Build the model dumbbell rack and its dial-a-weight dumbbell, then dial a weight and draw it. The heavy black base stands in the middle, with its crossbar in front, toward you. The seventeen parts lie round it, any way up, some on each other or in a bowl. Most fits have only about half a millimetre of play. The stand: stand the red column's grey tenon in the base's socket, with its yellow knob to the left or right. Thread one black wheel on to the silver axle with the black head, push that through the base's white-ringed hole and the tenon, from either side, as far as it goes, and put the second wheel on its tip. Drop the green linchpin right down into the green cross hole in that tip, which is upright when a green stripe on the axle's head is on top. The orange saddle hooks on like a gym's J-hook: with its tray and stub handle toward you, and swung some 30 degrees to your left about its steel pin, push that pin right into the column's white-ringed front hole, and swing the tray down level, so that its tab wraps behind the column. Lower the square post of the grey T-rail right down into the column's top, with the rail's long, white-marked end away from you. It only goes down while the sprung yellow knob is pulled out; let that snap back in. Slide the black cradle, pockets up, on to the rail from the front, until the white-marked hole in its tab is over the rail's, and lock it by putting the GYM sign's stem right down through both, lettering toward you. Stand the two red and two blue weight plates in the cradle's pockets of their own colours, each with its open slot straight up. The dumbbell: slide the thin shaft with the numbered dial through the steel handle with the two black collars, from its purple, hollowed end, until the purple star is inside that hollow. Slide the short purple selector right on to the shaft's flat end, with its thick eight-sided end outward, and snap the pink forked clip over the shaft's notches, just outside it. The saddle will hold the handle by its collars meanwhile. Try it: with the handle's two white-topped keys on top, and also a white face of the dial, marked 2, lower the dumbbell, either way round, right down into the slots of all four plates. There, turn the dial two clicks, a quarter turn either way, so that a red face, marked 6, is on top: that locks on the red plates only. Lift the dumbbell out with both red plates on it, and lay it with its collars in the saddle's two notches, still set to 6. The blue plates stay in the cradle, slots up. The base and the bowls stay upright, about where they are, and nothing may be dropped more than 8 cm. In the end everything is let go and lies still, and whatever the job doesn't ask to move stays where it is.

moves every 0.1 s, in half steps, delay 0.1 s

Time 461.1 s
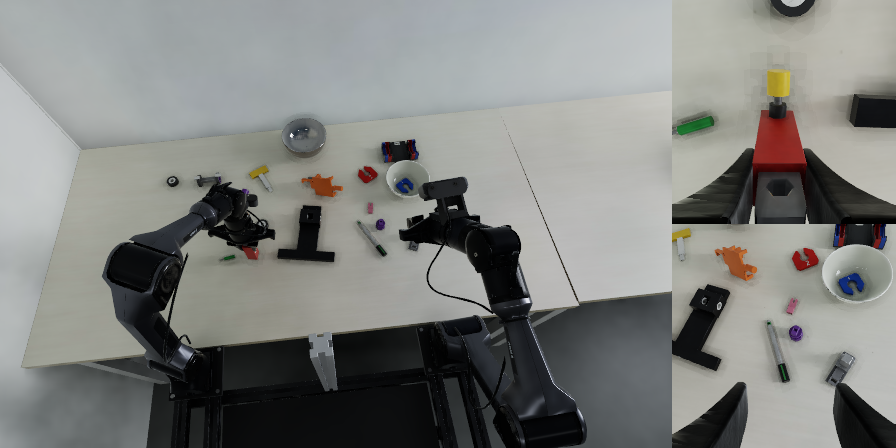C562 R540679349471577557595516527049 L437730357501600501600499495026

R444534512464510528500 L547468535537526491490
R445536508462512529500 L553472539543530489490
R445538503461514527500 L554470536545530488490
R444538501459514527500 L554468532545530488490
R443536498459514526500 L557466528545532488490
